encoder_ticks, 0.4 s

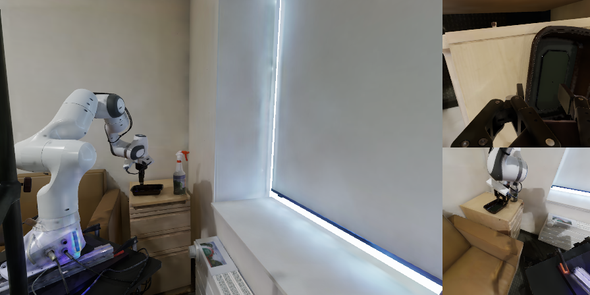R joints 28 42 -2 -99 19 155 55, 657 327 97, 19 21 -96, 70 65 29, 50. Camera -379 -821 531, 88 46 -12, 47 -88 2
2361,2525,2030,923,2259,3817,2678,50

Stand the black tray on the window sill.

2399,2557,1970,979,2232,3760,2769,50
